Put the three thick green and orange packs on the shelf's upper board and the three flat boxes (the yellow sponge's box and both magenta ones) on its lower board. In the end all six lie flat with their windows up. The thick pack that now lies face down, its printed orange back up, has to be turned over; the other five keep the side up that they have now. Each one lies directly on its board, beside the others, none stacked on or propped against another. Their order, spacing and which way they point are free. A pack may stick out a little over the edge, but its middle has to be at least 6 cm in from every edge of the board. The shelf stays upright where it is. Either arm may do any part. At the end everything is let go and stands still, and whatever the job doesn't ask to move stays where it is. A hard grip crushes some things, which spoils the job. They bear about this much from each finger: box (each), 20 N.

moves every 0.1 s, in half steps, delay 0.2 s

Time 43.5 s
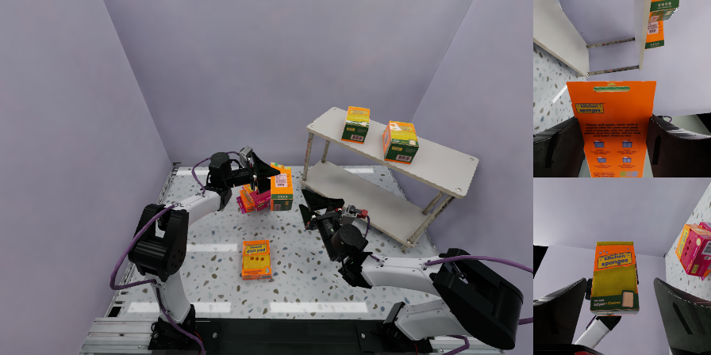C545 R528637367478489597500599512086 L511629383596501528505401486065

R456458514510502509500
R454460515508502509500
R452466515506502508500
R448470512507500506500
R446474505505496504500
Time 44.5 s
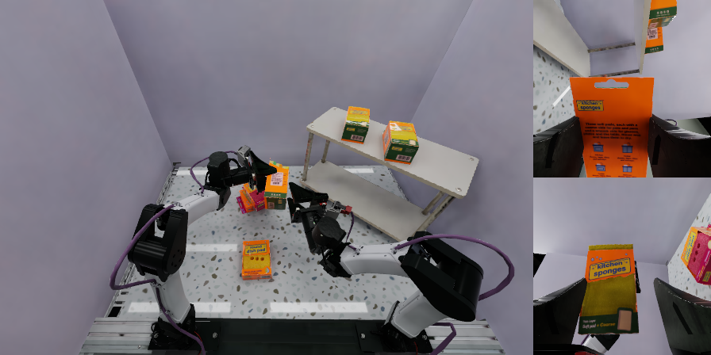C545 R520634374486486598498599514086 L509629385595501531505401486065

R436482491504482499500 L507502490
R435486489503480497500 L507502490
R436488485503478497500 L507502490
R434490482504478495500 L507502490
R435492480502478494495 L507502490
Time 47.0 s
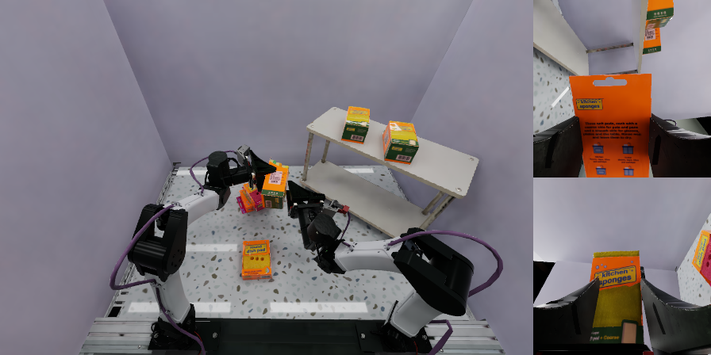C545 R519631375491484598492599515052 L509628385595500531504401486065

R441502480502476486500 L507510490
R441502480502476486500 L507510490
R441502480502476486500 L507510490
R441502480502476486500 L507510490
R441502480502476486500 L507510490
R441502480502476486500 L507510492
R441502480502476486500 L507510490
R441502480502476486500 L507510492
R441502480502476486500 L507510492
R441502480502476486500 L507510490
R441502480502476486500 L507510490
R441502480502476486500 L507510490
R441502480502476486500 L507510490
R441502480502476486500 L507510492
R441502480502476486500 L507510490
R441502480502476486500 L507510490
R500500500500500500500 L507510492
L507510490
L507510490
R496500499 L507510492
R494498498501496498537 L505510491
R492498498501496498538 L505510491
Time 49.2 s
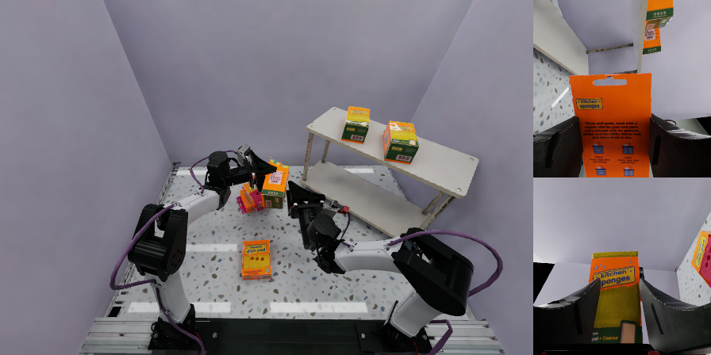C545 R519631376492485598492599515049 L509628385595500531504401486065

R492498498502496499529 L502510492
R490496497502494499500 L496508499
R489496497502494499500 L496506501
R490498497 L496506501
R490498497 L495504503
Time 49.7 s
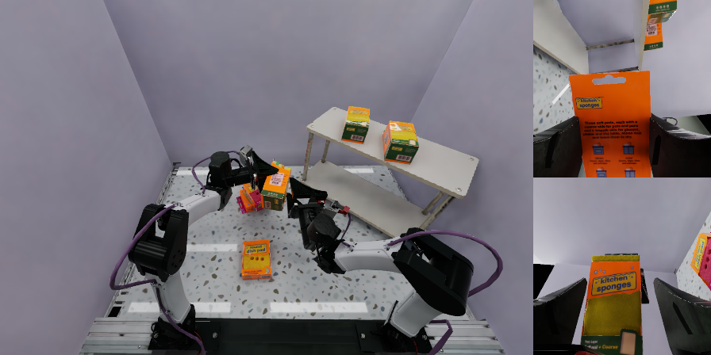C545 R520631376493485599492599515086 L511629384596500529505401486065

R490498497 L496504501
R490498497 L496504501
R490498497 L496504501
R492498498 L496506501
R507500483501490498500 L498504501
R521502471502484494500 L499504502
R521500471501486496500
R533496468501488496500 L500496508
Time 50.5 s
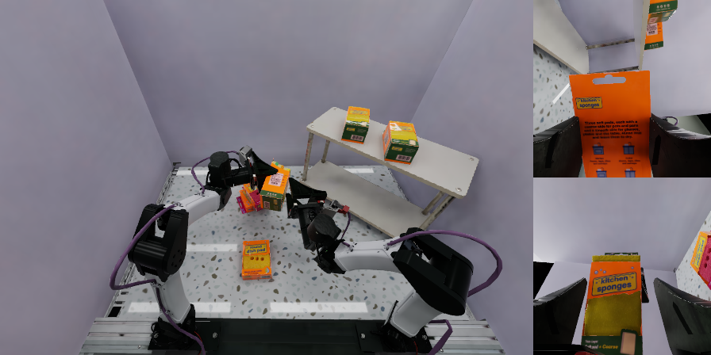C545 R519632375488484598494599515086 L510630383596501527505401486065

R537494474501492498500 L493492517501492498500
R544496472501494498500 L492492520501490498500
R554498487499508504500 L489492522501490498500
R563500498496514505500 L488492517501492498500
R565504505494518505500 L492492514501494498500
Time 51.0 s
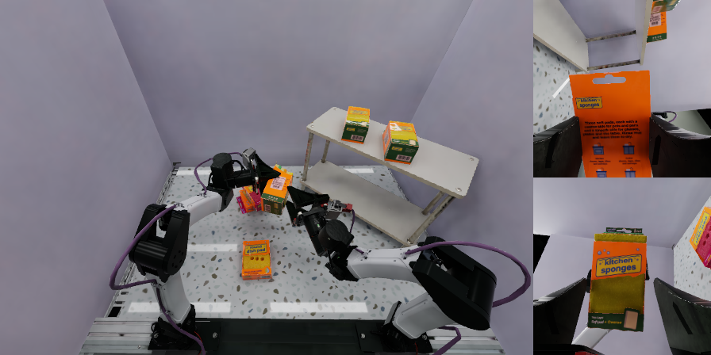C545 R518631366469482593496598517086 L512630381597502525505401486065

R571504507494520505500 L491492510
R571498507496522507500 L491492508
R569500506496522507500 L494492505
R569506506494520505500 L498492501
R566506510494522505500 L500494500
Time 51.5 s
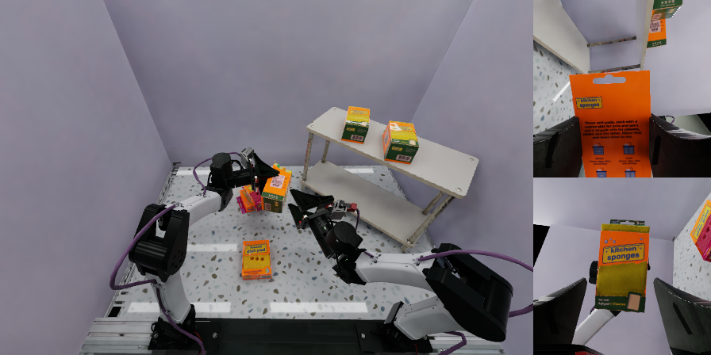C545 R520631364464483591497598518086 L511630383596502528506401486065

R562502515496524507500 L502494499
R557502519495526509500 L501494498
R556504521493528508500 L501496498
R558504522493530508500
R558504524493530508500
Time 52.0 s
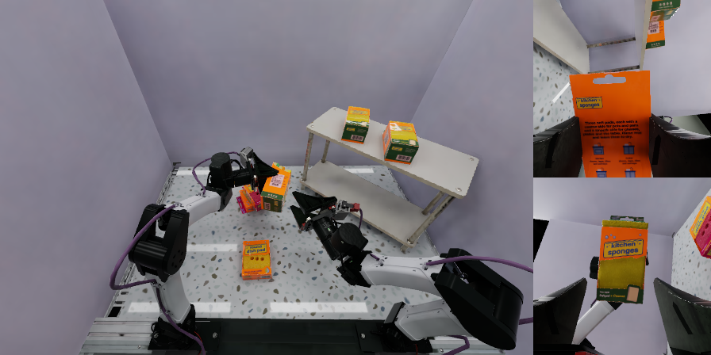C545 R521631362461483590498598518086 L511630383596501528505401486065

R556502523495528509500
R548498521495526509500
R538498518495522509500
R528496513498518508500
R522500511496514505500
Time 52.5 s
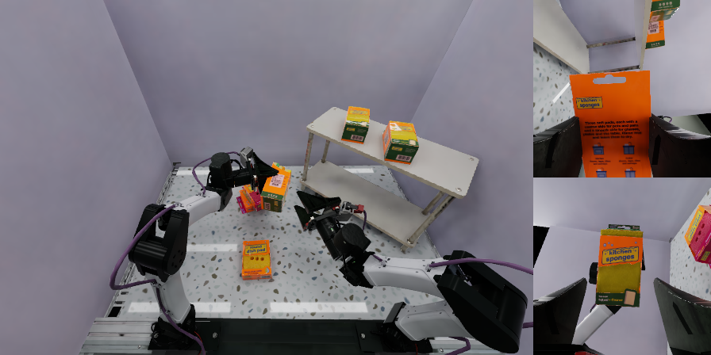C545 R525632363466483593497599517086 L511630383596501528505401486065

R514502508498512501500
R509502505500508500500
hold
hold
R494502498
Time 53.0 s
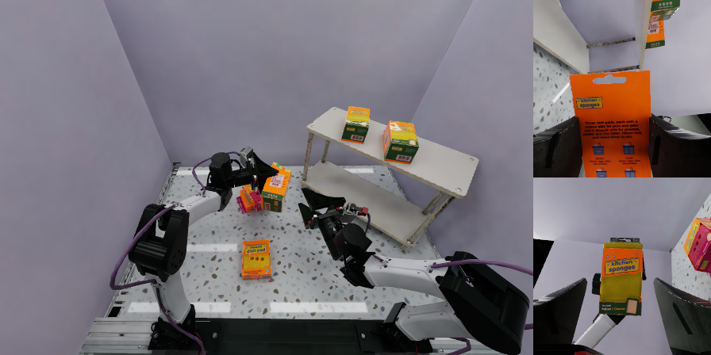C545 R529632365474484595496599516086 L511630383596501528505401486065

R494502498
R494500498
R496500499
R496502499
R496502501
R496502501
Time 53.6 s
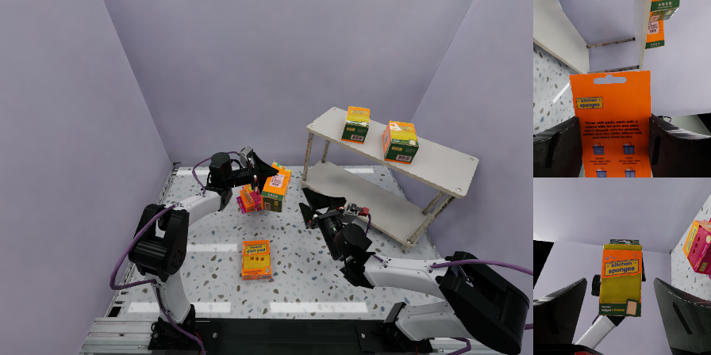C545 R529631365474483595496599516086 L511630383596501528505401486065

hold
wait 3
R498498499 L506498508500498500500
L509496513
R500498500 L512494516502496501500
L516502517
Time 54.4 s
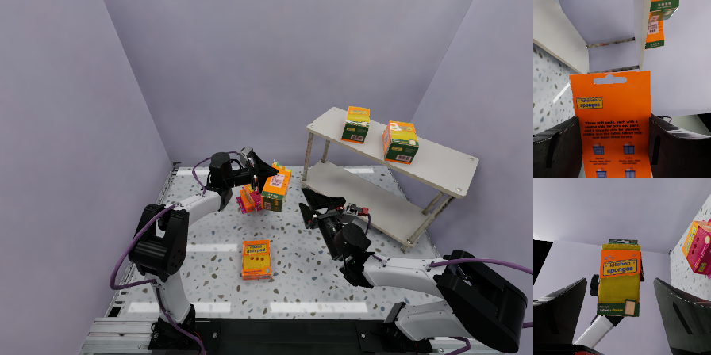C545 R529632365474484595497599516086 L511628383596500528505401484064

L517514520495494503500
L516520522495494503500
L518522518493494502500
L515522513493496502500
L510522509495498503500
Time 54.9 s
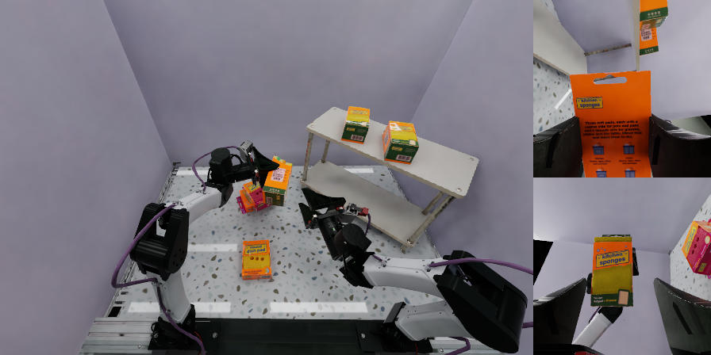C545 R529632365474484595497599516086 L512625387595498531504402482064

L508520507495500503500
L507520504495500503500
L507520504495500503500
L507520504495500503500
L508520502495500503500
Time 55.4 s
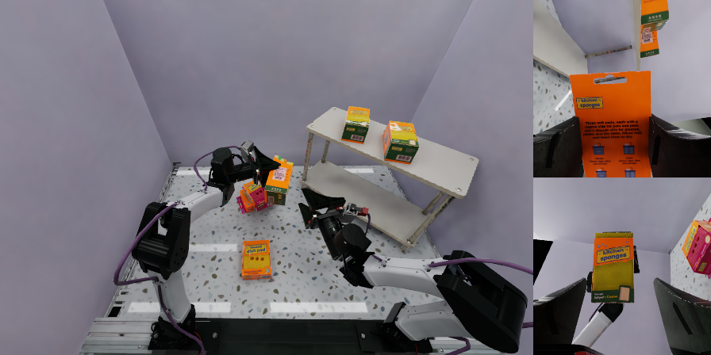C545 R529632365474484595497599516086 L513626387595498532504402482064

L506516502
L502508501
hold
hold
hold
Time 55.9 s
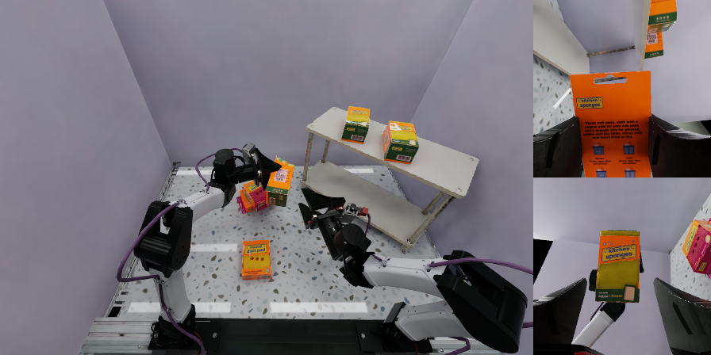C545 R529632365474484595497599516086 L514628388595500532505401485064

R493496502497510503500
R486494506497516503500
R483492509494522505500
R488492513495522503500
R497496516496524501500
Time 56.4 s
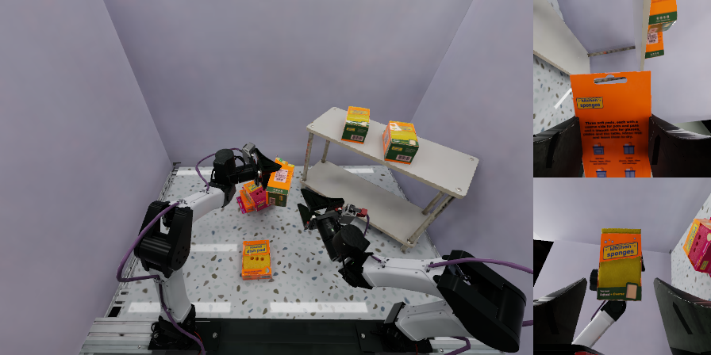C545 R526631364476484596496599516086 L514628388595500532506401484064

R499500516496526499500 L501498498500500500505
R493502517494526498500
R489500515494526498500
R494496513496524499500
R501498511496518499500
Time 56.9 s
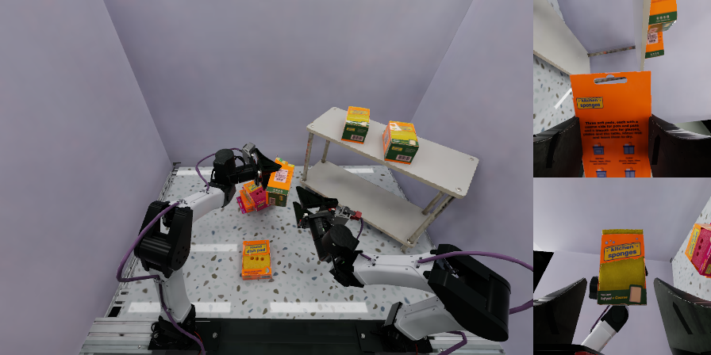C545 R523630366486485598495599514086 L514628388595500532506401484064

R503504509497514497500
R504504507499510498500
R500504506499508496500
R498502506499506498500
R499500504
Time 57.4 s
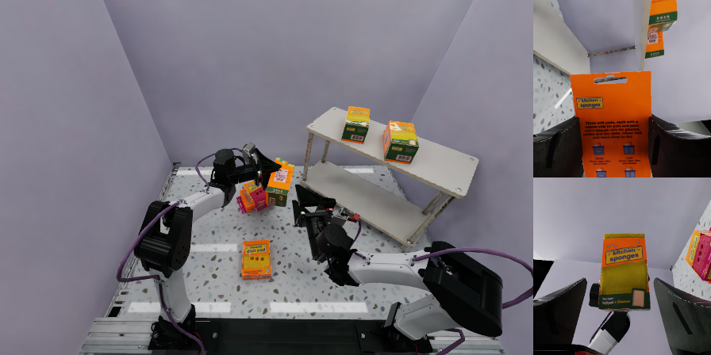C545 R524630367492486599496599514086 L514628388595500532506401484064

R499498504
hold
hold
hold
hold
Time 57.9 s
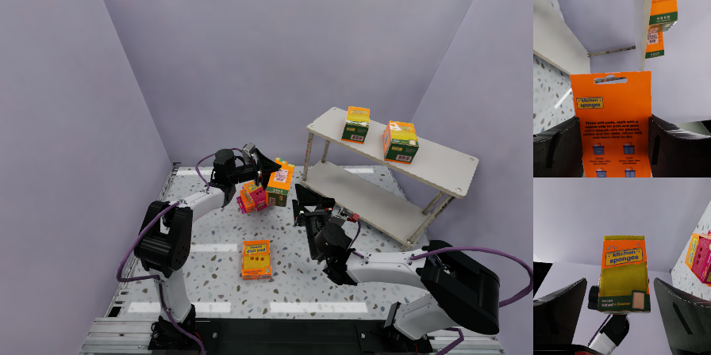C545 R524630367495486599497599514086 L514628388595501532506401484064

hold
R500504500500502500500
R501506502499504502500
R501508502
R501504502500502500500
R491498508
R481494513
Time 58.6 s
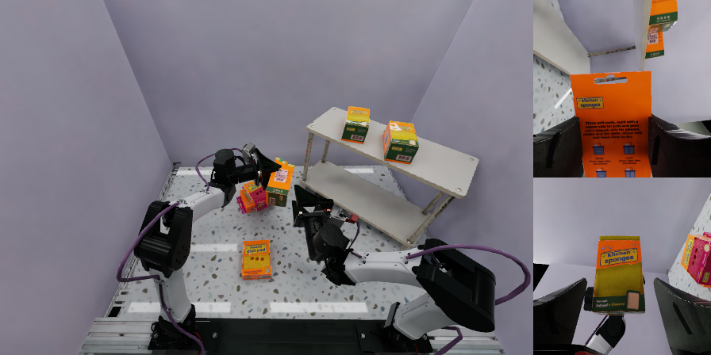C545 R523632368496487599498599513086 L514628388595501532506401484064

R469494520
R465494521
R465494521
R468494517
R472496517
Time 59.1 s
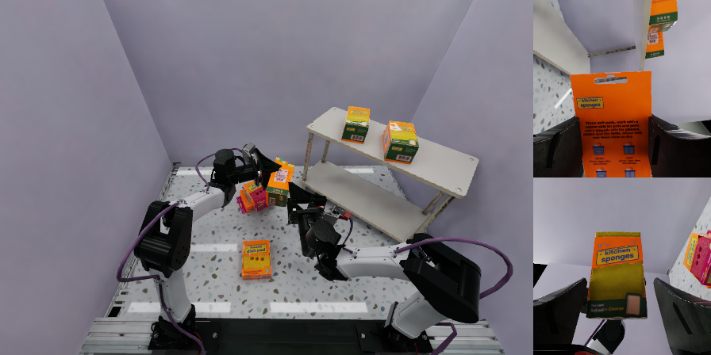C545 R518631371496487599498599513086 L514628388595501532506401484064

R480500511
R485498508
R487500509
R485500508
R484502510
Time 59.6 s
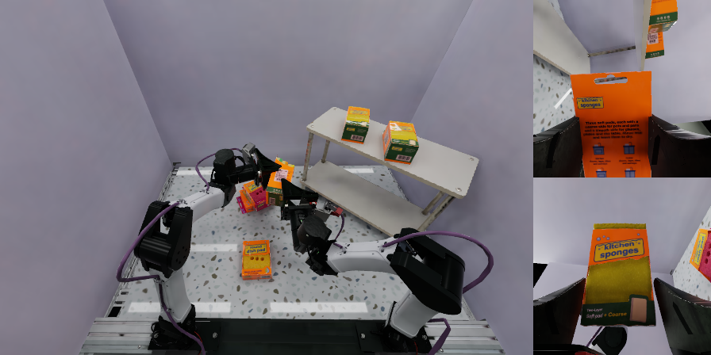C545 R513629374496486599497599514086 L514628388595501532506401484064

R483504509
R488506507
R493508504
R498512501
R499512502497500497495
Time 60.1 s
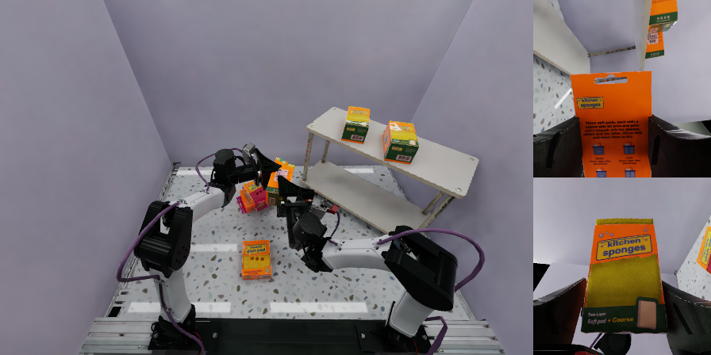C545 R511628375496485599495599515086 L514628388595501532506401484064

R499512502497500497495
R499510502497500497490
R499508502499500498490
R500506500499500498490
R500502500500500500490
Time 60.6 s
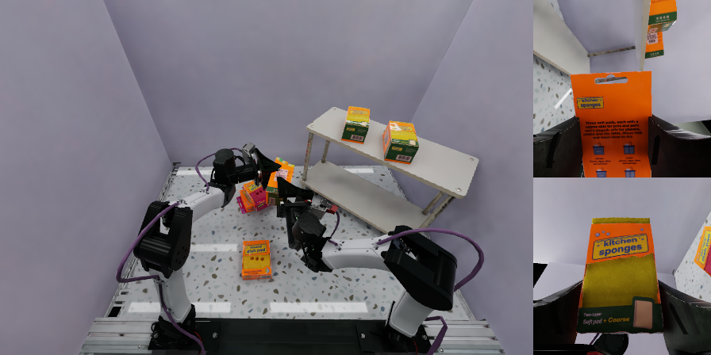C545 R510629375496486599497599514075 L514628388595500532506401484064

R500502500500500500490
R500502500500500500490
R500502500500500500490
R500502500500500500495
R500502500500500500495
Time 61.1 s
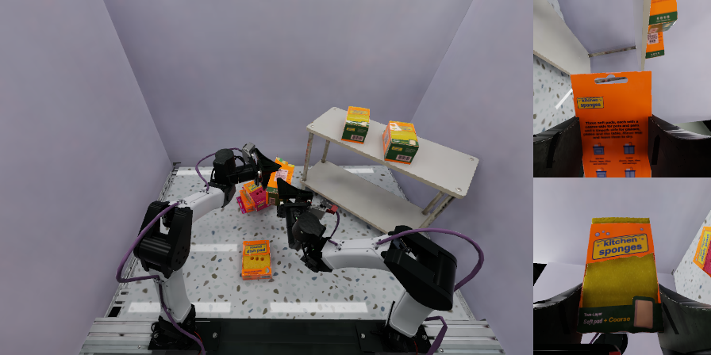C545 R511629375496486599497599514069 L514628388595501532506402484064

R500502500500500500495
R500502500500500500505
hold
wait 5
L500500500500500500524
L500500500500500500524
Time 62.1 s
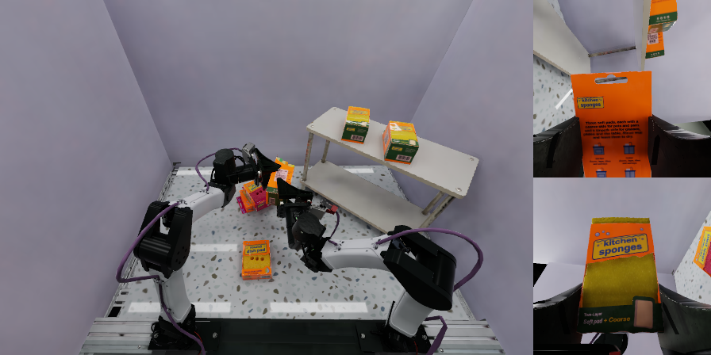C545 R511629375496486599497599514069 L514628388595501532506402484064

L500500500500500500519
R502496499
R502492499 L481500501
R502492499 L461500499
R502492499 L434498497
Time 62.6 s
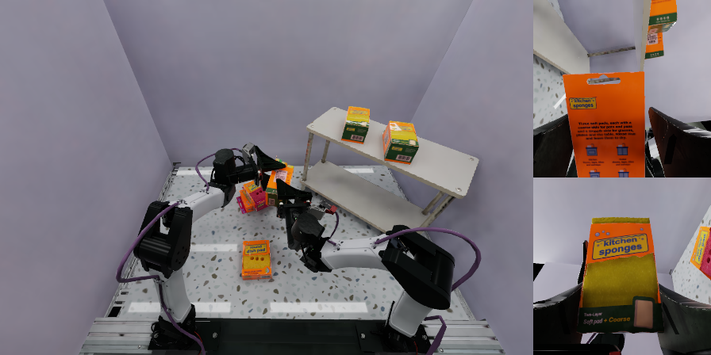C545 R510631375496487599498599513069 L514628388595501532506401485086

R502492499 L409500498
R502492499 L418500496
R515466507502502492500 L427504486505502506500
R526440516503506482500 L439508475509500513500
R528434517504506480500 L452514471508502515500
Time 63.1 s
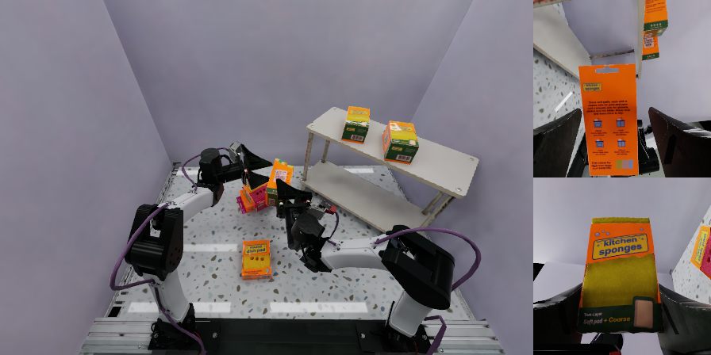C545 R510631375496487599498599513069 L500626389593500535506401484087

R537408522504506478500 L460522473507500519500
R539404522506506475500 L467534478504498520500
R541404525504506468500 L473548479501498523500
R530426519502504471500 L477548485498498520500
R533432516501502469500 L479548485500496521500
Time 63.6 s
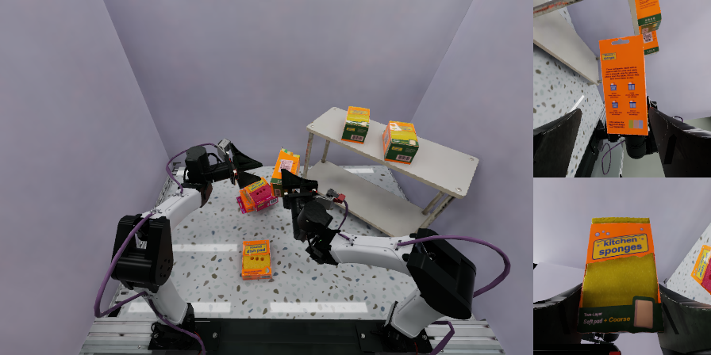C545 R517618379500486599512598514069 L494624384593504537514404476087

R535434515500502466500 L480548483499494523500
R547424516499504462500 L478550483501492525500
R538426512502502473500 L481544488500492521500
R544424507502502471500 L476546489502492521500
R546430508499502468500 L470552489499490523500
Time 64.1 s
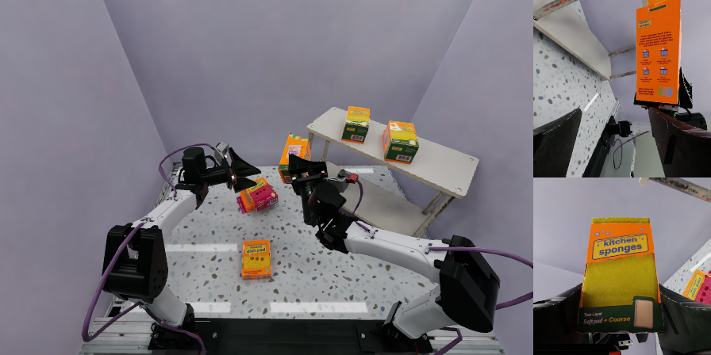C545 R525606382502486599529595513069 L491626381591512540524407471087

R553428510497504461500 L464558487500490527500
R544436507498502472500 L469550491497492522500
R548434502498502472500 L468548488499492523500
R551440503497500468500 L464552487499492525500
R562436508495502463500 L458556485498490527500
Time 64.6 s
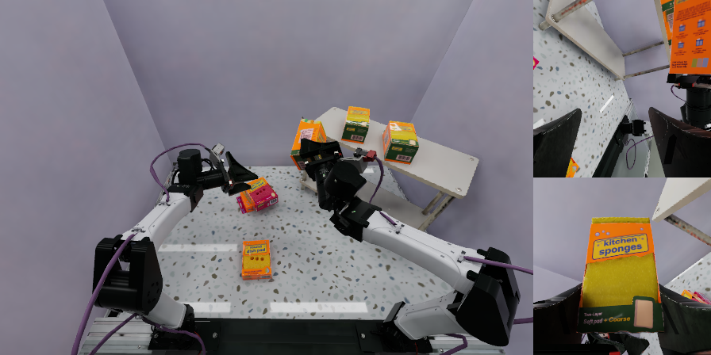C545 R533595383503486599544589511069 L488628378587519544535412468087

R575430508495504463500 L455554482500490529500
R578428505495504463500 L456556480500490529500
R577436502495504463500 L458556479497492530500
R579446503492504464500 L460558480497492530500
R579454501492504464500 L462558482497492530500
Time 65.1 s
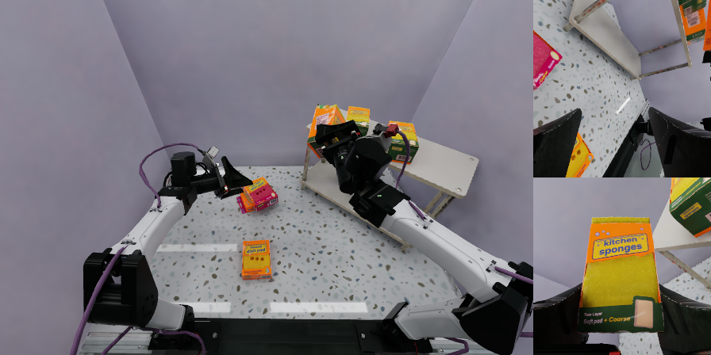C545 R547584387506489599562579505069 L482631375581528551549420466087

R582454500491504466500 L462556482497494530500
R558462495495502475500 L467552484495496524500
R562462489494502477500 L469550484494496525500
R565462486496504478500 L470550483494496525500
R584458486495506475500 L469550478494496527500
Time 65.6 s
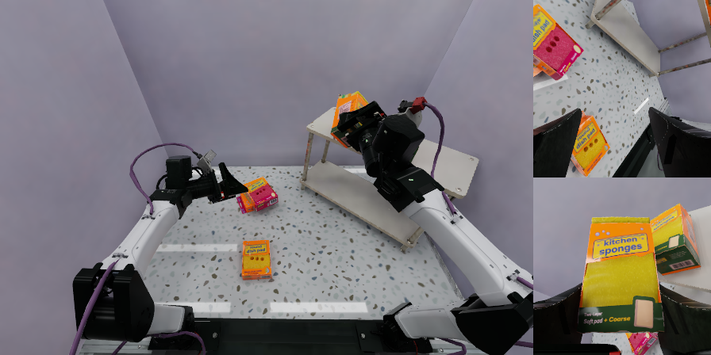C545 R561578388510494599575567497069 L477634372575537555561428466087

R572458484499506481500 L472544481493498523500
R569460479498506479500 L470544481495498524500
R568464475496504478500 L468546480494498525500
R585462475495508474500 L465546477496498528500
R571464478498508480500 L471542479493498523500
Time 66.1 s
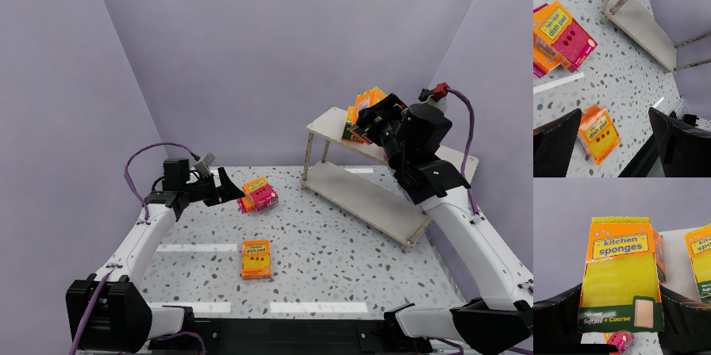C545 R575576388515498599582556489069 L473636369569544558570437465087

R569472473496506478500 L467542478492498525500
R567480470492504477500 L465546477492496527500
R581482468491506474500 L460546473493496529500
R565478472496506480500 L467540478493498523500
R558482467494504479500 L464540474492498525500
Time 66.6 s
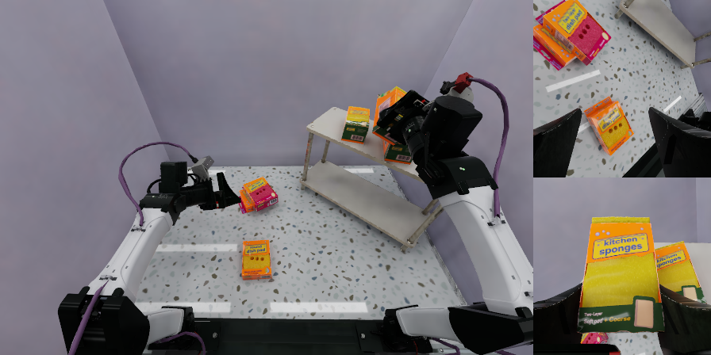C545 R591575385523503597588543478069 L469638366561551561578448465087

R557490465488502478500 L460542473492496527500
R565494463487504475500 L459546471491496529500
R577502459483508474500 L454544465493496531500
R570512456480504475500 L450542464493496531500
R563514458478502475500 L450544464491496531500
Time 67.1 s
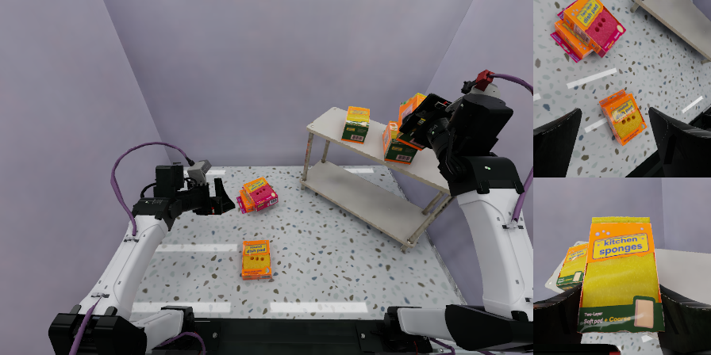C545 R605578381530510595590528468069 L464638361553556564585460465087

R561520456478502477500 L450544464489496530500
R557526457477500478500 L451544462489496530500
R557532457477498478500 L451544462489494530500
R542524465484498485500 L459544469488496526500
R532540476485496487500 L458542466488496526500
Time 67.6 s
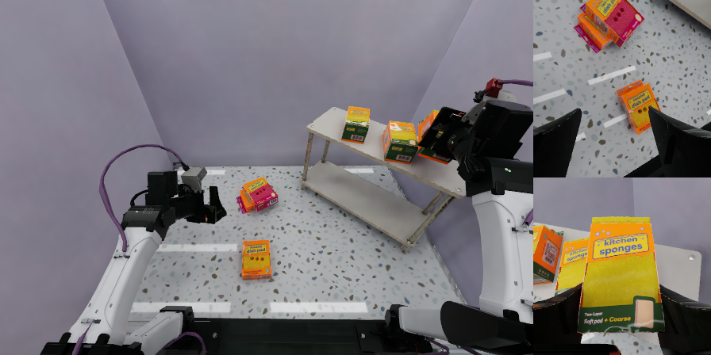C545 R619585373536522591591511461069 L457639356541561568591475467087

R522548488486496490500 L455542468486496527500
R523552492488496492500 L454544465486496527500
R524534497494498492500 L461540469485496523500
R516516501502498494500 L463540470485496521500
R509502505508498494500 L465540471485496521500
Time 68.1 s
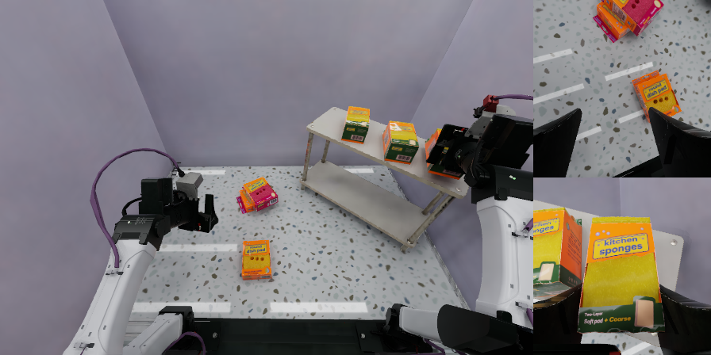C545 R624597369537533587592501460069 L451640350531565570595487470087

R506490508512498495500 L466540473484498518500
R506488508512498495500 L470538474485498516500
R505490510509498497500 L473536479485498514500
R507494511509500497500 L477536480485498514500
R508496509507500496500 L477536480485498514500
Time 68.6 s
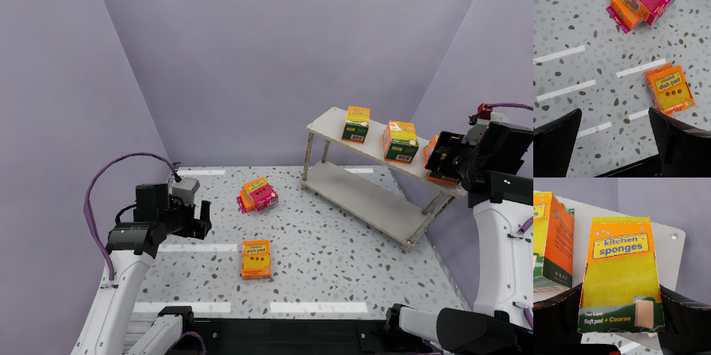C545 R625599370537533587592500461069 L446640347524567571596495472087

R506496508507500498500 L482534484484500512500
R507496506507500498500 L485534487485500508500
R507496506507500498500 L490534493484500506500
R507498506 L492532493486500504500
R505496506 L493532496484500504500
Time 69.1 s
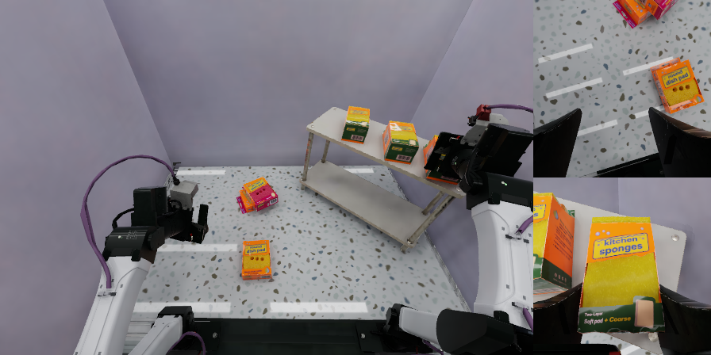C545 R625600370537531588592500461069 L444641345520567571596500473087

R505496504504500499518 L493532494484502504500
R505494504504500499518 L493528496487502502500
R505496504504500499515 L495520496491500502500
R505494504 L499514498494502500500
R505494504 L504504499
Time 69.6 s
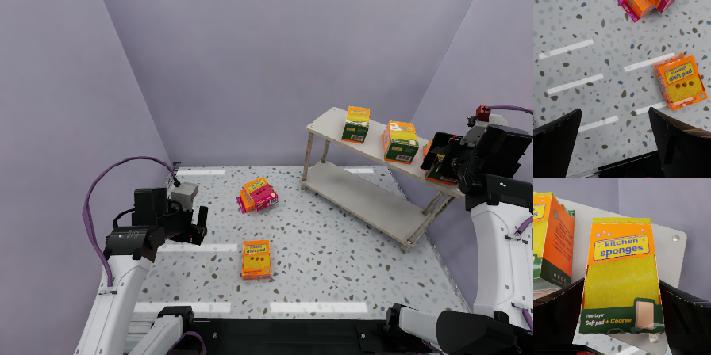C545 R625600370537531588592500461087 L443643344518571568596500474087

R503490503 L504498501
R501492502 L504496501
R500494500 L504496501
L504496501
L504496501
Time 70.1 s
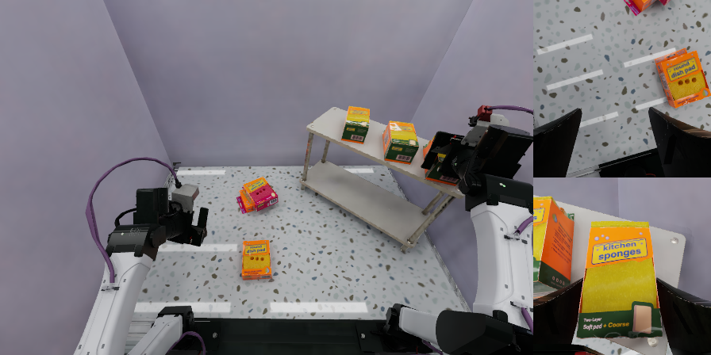C545 R626600371537529588592500461087 L443644344518572567596500473087

L504496501
L504496501
L504496501
L501496502
L501496502
L501496502
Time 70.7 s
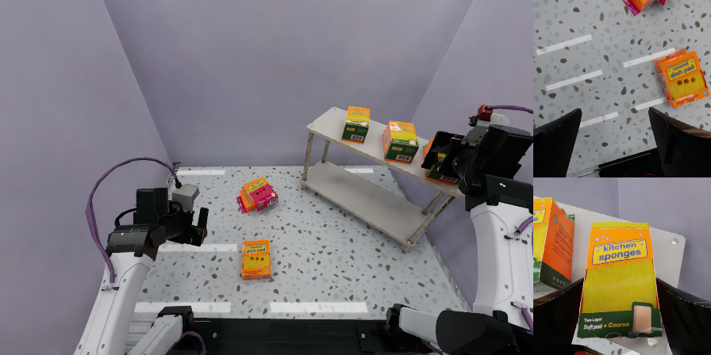C545 R626599371537529588592500461087 L443644343519572567596500473087

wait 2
R494482486
R488464471
R477438445
R469418424
R448438417495496496500
R432470421487492494500
